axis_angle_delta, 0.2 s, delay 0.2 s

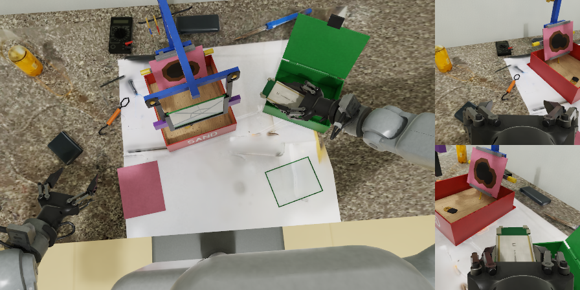R 498 -206 94, 53 64 -56, 81 -57 12, 65. L 298 329 174, 79 -21 -58, -26 -97 1, 89. Camera 129 1 1044, 24 -2 -97, -7 -100 0

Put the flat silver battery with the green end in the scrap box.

right position: 1.3 -4.3 -2.3; rotation: -0.39 0.58 0.71 7.9; gripper: 2.4
